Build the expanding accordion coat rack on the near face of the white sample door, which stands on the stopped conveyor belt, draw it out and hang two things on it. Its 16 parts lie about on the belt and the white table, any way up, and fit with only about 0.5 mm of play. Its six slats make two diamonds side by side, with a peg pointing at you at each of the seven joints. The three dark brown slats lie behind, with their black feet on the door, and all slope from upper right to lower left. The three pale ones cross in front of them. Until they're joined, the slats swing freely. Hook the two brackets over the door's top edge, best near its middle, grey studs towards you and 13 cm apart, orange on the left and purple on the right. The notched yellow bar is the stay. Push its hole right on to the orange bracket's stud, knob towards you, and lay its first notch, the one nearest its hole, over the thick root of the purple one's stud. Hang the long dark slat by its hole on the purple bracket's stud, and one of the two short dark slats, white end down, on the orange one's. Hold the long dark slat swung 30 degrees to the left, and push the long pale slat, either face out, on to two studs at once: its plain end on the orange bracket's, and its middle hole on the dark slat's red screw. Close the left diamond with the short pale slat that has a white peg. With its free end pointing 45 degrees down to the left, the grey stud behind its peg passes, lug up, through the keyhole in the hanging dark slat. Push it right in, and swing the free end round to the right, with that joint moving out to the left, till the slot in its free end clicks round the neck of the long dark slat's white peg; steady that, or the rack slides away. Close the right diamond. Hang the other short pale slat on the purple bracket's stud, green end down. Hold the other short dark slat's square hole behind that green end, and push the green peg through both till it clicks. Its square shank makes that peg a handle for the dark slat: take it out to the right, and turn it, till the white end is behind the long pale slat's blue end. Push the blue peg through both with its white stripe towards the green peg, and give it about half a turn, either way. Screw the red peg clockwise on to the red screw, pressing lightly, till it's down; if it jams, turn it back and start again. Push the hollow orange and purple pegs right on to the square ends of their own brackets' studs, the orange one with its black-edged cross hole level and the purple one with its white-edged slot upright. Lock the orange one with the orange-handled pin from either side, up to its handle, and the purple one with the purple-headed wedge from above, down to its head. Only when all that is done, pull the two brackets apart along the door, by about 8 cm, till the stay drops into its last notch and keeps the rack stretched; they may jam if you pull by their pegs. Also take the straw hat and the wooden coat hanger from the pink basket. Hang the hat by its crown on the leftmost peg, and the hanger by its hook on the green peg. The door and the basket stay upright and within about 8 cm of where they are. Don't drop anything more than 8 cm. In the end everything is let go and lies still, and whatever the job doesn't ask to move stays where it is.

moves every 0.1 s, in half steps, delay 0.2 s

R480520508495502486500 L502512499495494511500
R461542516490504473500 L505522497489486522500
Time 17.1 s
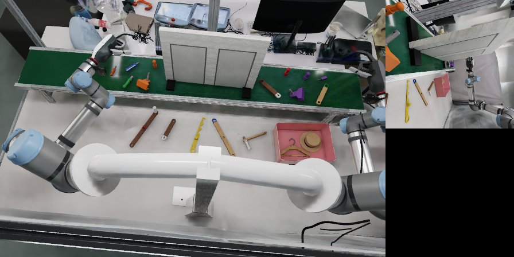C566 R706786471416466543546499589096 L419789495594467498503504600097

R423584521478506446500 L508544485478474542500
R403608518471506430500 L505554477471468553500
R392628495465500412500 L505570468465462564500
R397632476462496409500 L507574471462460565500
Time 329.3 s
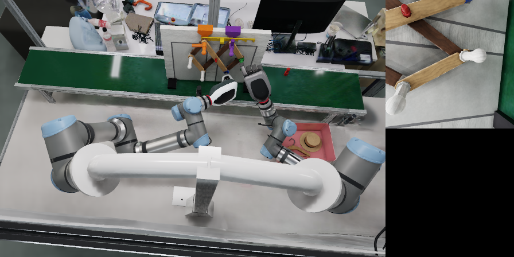C566 R563789465433512573482402500013 L547817458510572568596476512014

L502502517
L501500515
L501500513
L500500510
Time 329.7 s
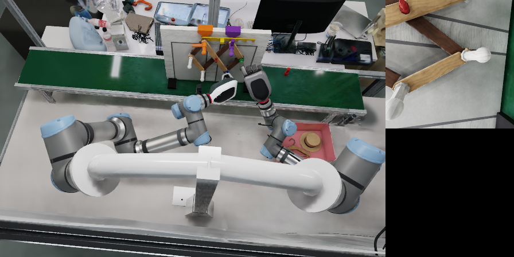C566 R563789465433512573482402500013 L547817461509573568597476512014

L502500509
L500500508
L501500506
L501500506
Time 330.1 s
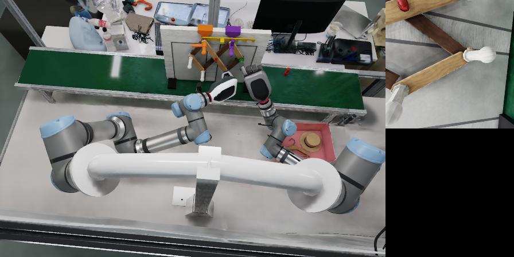C566 R563789465433512573482402500013 L547817462509573568597477512014

hold
hold
hold
hold
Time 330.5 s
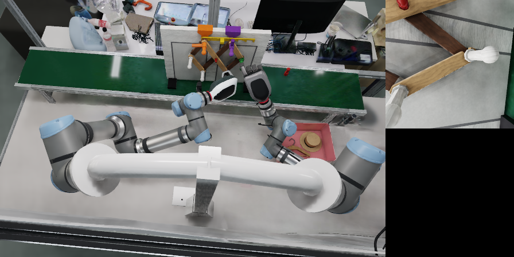C566 R563789465433512573482402500013 L547817463509573568597476512014

hold
L500500502
L501500506
L502500511
L502500511
L502500511
L502500511
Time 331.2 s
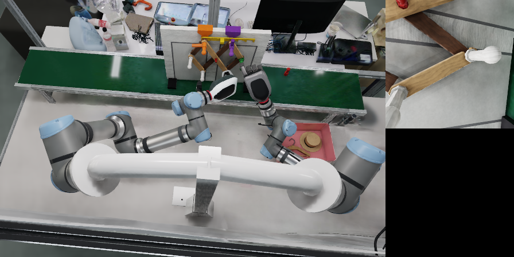C566 R563789465433512573482402500013 L547817465509573568597477512014

L502500511
L501500506
hold
hold
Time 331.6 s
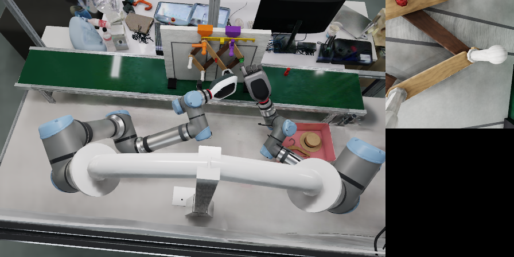C566 R563789465433512573482402500013 L547817466509573568597477512014

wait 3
R500500500500500500540
R500500500500500500540
R500500500500500500532
R500500500500500500513
R500500500500500500507
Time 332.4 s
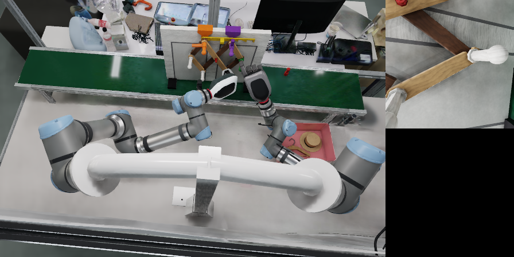C566 R563789465433512573482402500042 L547817466510573568597476511014

hold
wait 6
R500500498 L500500502501500494491
R501500496 L500500502501500486491
R499500479 L500500502500498465491
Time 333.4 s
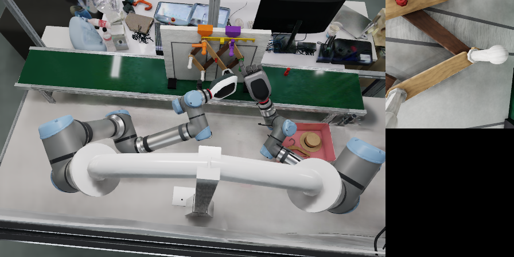C566 R563789465433512573482402500045 L547817466510572568596476511014

R498502463 L500500500497498452491
R506508446499502496500 L499500498497500442491
R516514442498502491500 L497500497497500442491
R553532473494502474500 L497502497498500440491
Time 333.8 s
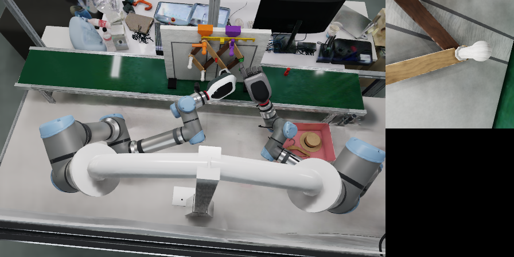C566 R563788460433512573482402500046 L548817467528568568587452512014

R584548509491502461500 L499502498498500440491
R621560543483504451500 L499506498497500442491
R628560549479504450500 L499506498497500442491
R635558554476506453500 L499506496495500441491
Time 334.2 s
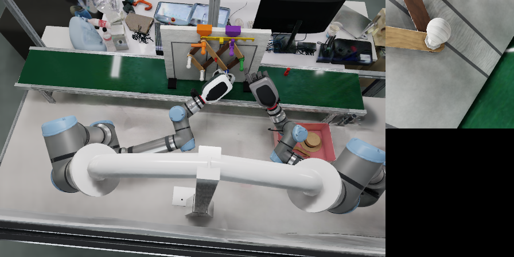C566 R576796458439530573462408506046 L547816467551553567563424512014

R632556558476508455500 L499506496497500442491
R633554562473510457500 L497506495497500442491
R632554566473510457500 L499506496497500442491
R632552570473508457500 L499506496496502454491
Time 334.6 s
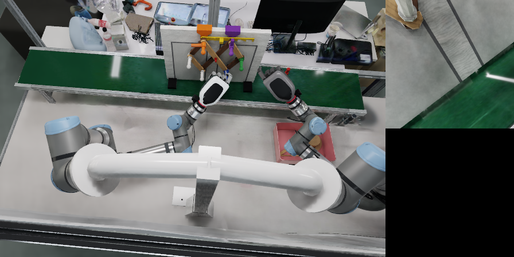C566 R600806469455557569438425522046 L547817467567532567531406514014

R630554569474508455500 L501504496498500467491
R631552572472508452500 L501504496499500485491
R629552571474508453500 L503504497499500494491
R629552573474510455500 L503502497
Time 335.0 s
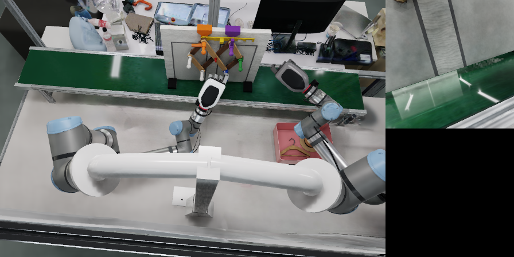C566 R624815481477578559421450536046 L546817467573516566508401515014

R629552573475514457500 L503502497
R625554572472516461500 L501502496
R621558569472518463500 L501502496
R592550552474514471500 L501502496
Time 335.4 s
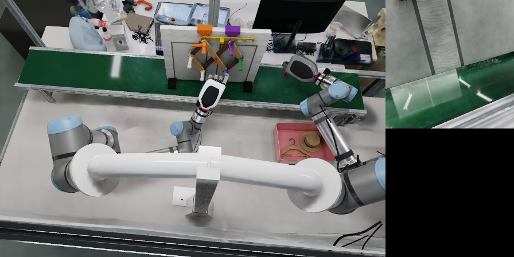C566 R647825494504589546415479548046 L546817467573516566508402515014

R564542535478512478500
R527522515488506491500
R513508507495502495500
hold
